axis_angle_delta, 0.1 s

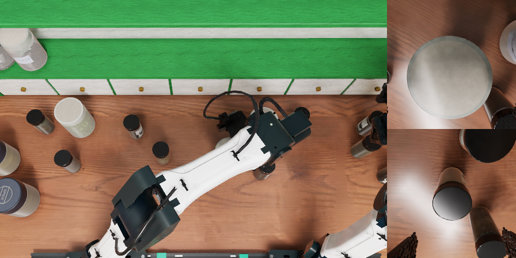R 300 -449 142, 0 0 -100, 15 -99 0, 71. L 253 -72 142, 23 15 -96, 43 -90 -4, 102. Camera 31 32 906, 36 0 -93, 0 -100 0

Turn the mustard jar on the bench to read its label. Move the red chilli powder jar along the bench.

right position: 0.3 0.4 -1.1; rotation: 0.15 0.17 0.97 3.1; gripper: 7.2
left position: -0.3 0.5 0.9; rotation: -0.98 0.21 0.05 1.5; gripper: 10.2
